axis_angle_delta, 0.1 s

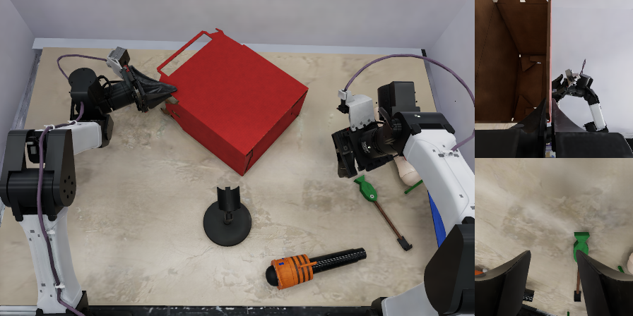R 343 -275 98, 27 23 -93, 43 -90 -10, 60. L 525 150 128, 48 -88 -2, 3 -1 100, 2. Camera 13 10 862, 41 -3 -91, 0 -100 3

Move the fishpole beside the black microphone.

right position: -1.4 -2.8 -0.7; rotation: -0.57 0.81 0.10 14.8
left position: 0.2 0.1 0.1; rotation: -0.09 -0.51 0.86 1.1; gripper: 0.0
